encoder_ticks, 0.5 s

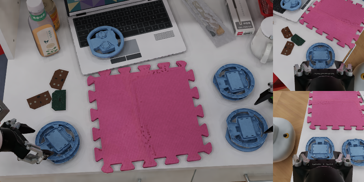R joints -22 37 -19 73 4 -4 -80, 487 -299 78, 0 49 -87, 100 2 1, 75. L joints 21 -24 36 -95 -43 40 34, 496 229 73, 27 -43 -86, -83 -56 3, 76. Camera 86 59 1007, 48 -6 -87, -13 -99 0
1799,2464,1832,2879,2099,2005,1134,75,2282,1773,2459,971,1555,2508,2432,76

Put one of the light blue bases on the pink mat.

1776,2495,1821,2843,2093,2029,1166,75,2281,1774,2460,971,1555,2508,2432,75
